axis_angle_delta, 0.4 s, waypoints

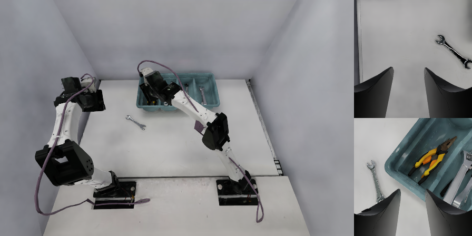R 447 138 197, 63 51 -59, 62 -78 -1, 39. L 373 399 190, 64 2 -77, 6 -100 2, 50. Camera -109 9 852, 53 -2 -85, -2 -100 1

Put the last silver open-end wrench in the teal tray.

right position: -3.9 4.9 -0.7; rotation: -0.14 0.17 0.98 5.1; gripper: 3.9
left position: 0.4 0.8 -0.2; rotation: 0.38 -0.23 -0.90 2.5; gripper: 4.9
